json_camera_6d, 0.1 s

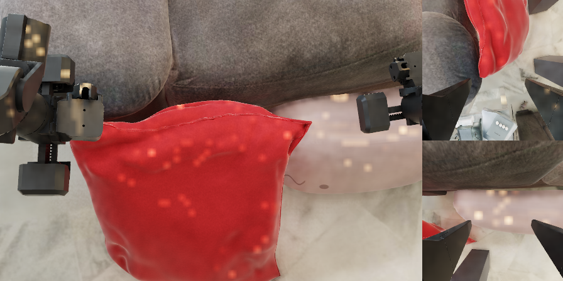R 317 -57 1059, -18 -3 98, 97 -16 17, 85. L -209 -8 876, 12 18 98, -1 98 -18, 79. Camera 991, 0 -23 -97
{"right": {"position": [0.317, -0.057, 1.059], "rotation": [-0.155, -0.986, -0.054, 0.971, -0.162, 0.174], "gripper": 0.085}, "left": {"position": [-0.209, -0.008, 0.876], "rotation": [0.993, -0.013, -0.120, -0.009, 0.983, -0.182], "gripper": 0.079}}

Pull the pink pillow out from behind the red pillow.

{"done": true}
